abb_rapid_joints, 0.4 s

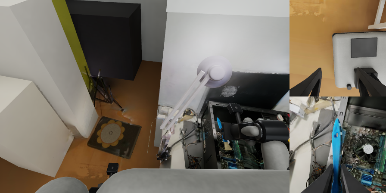R joints 31 22 21 -145 15 81 -14, 401 -286 232, 51 7 -86, 1 -100 -7, 13. L joints 59 24 4 -139 5 60 0, 197 198 62, 26 -2 -97, -3 -100 1, 50. Torso joints 708. Base. Camera 66 60 803, 69 1 -72, 1 -100 0
T_ROB_R: MoveAbsJ [30.9,22.3,21.0,-144.8,15.1,81.1,-14.4], vmax, fine, tool0;
T_ROB_R: g_MoveTo 12.8;
T_ROB_L: MoveAbsJ [59.4,24.3,4.2,-138.6,5.4,60.2,0.3], vmax, fine, tool0;
T_ROB_L: g_MoveTo 50.2;
Set_torso [707.9];
Set_base [0.0,0.0,0.0];

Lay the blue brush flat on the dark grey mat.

T_ROB_R: MoveAbsJ [31.1,22.2,20.7,-144.9,15.1,81.1,-13.7], vmax, fine, tool0;
T_ROB_R: g_MoveTo 0.0;
T_ROB_L: g_MoveTo 50.4;
Set_base [0.7,2.8,0.0];
